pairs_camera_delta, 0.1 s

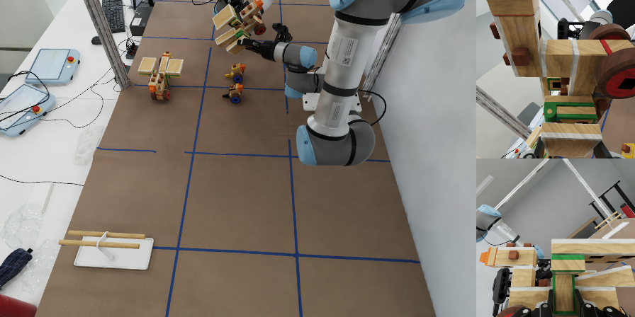R 4 -578 1291, 10 84 -53, -77 40 50, 31. L 22 -477 1261, -77 -36 52, 56 1 83, 63. Camera 1007, 0 -58 -82

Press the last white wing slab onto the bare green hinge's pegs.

R: position x=+0 y=+0 z=+0 rotation rx=+0.0 ry=+0.1 rz=-0.1 grip=-31 | L: position x=-3 y=-5 z=+0 rotation rx=+0.1 ry=+0.0 rz=+0.1 grip=-39
